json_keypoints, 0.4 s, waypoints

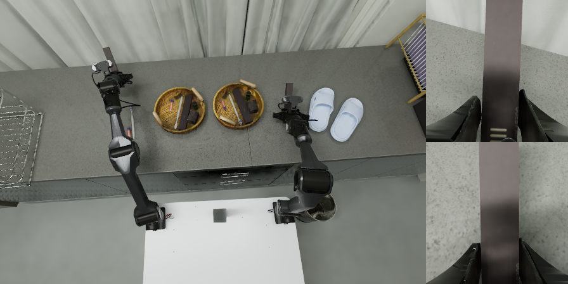R 430 -345 46, 68 -9 -73, -13 -99 0, 28. L 618 432 131, 73 21 -65, 29 -96 1, 27. Camera -43 -8 1017, 33 2 -94, -5 -100 -3
{"right": {"points": [348.7, -333.6, 133.4, 433.7, -321.0, 46.3, 427.2, -368.1, 46.2]}, "left": {"points": [530.2, 406.7, 208.4, 624.7, 409.8, 130.8, 611.1, 455.1, 130.5]}}

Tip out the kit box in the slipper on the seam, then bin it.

{"right": {"points": [392.5, -345.9, 147.7, 482.8, -334.8, 66.3, 476.9, -379.5, 66.2]}, "left": {"points": [529.9, 406.4, 208.0, 624.4, 410.9, 130.8, 611.4, 454.1, 130.6]}}
